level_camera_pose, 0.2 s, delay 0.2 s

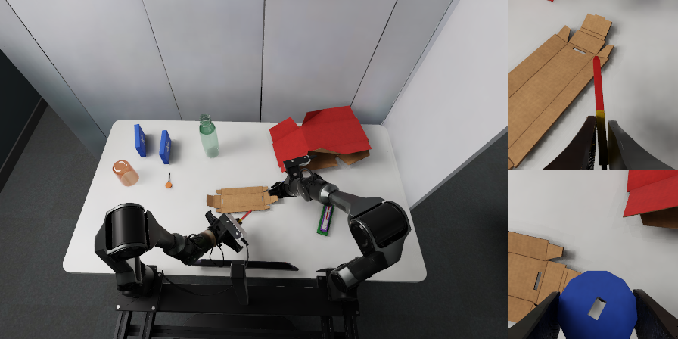R 111 891 464, -21 87 45, 95 8 30, 50. L -56 916 338, 57 59 58, 69 4 -72, 6. Camera 978, 0 86 51, 100 0 0
R528723366479587545595508530050 L486729334557559558569504428006

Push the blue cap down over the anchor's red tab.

R519721364471593524596527512007 L487725339541548578585511448000
